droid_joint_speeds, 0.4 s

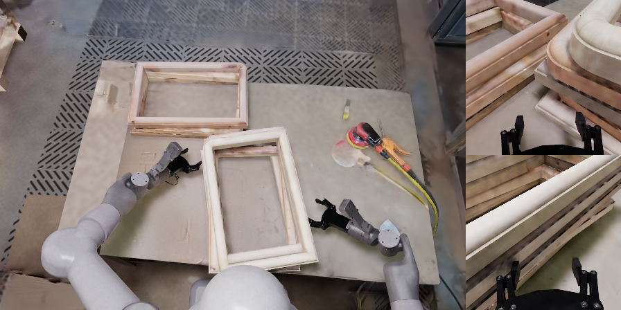R joints -15 51 2 -95 32 3 54, 399 -241 130, 48 78 -40, 86 -52 0, 70. L joints -71 46 114 -64 -83 -13 -19, 597 215 93, 66 -59 -47, -67 -74 0, 71. Camera 64 34 1314, 41 2 -91, 5 -100 0

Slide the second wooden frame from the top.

[0.07, -0.02, -0.06, 0.23, -0.03, -0.20, 0.16, 0.00, 0.00, -0.02, 0.00, -0.01, 0.00, 0.01, 0.03, 0.00]
